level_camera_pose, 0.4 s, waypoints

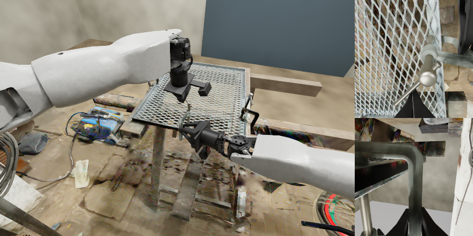R 16 473 433, -81 18 56, -57 0 -82, 14. L 13 401 510, 8 99 15, -45 17 -88, 0. Base. Camera 1333, 0 69 72, 100 0 0
R504618358419518556443500418014 L503600377508599515455517412000 B500500500

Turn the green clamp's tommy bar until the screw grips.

R504618358419518556443500418000 L506600379508598515454517413000
